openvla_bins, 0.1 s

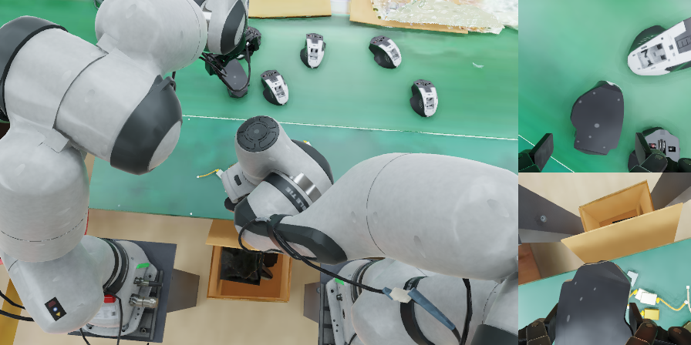R 33 66 898, 10 37 92, -93 -31 22, 72. L -71 -290 1031, 0 30 95, 84 -51 16, 89. Camera 975, 0 -31 -95

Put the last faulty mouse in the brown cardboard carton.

122 136 128 128 125 121 129 128 128 128 128 128 129 254
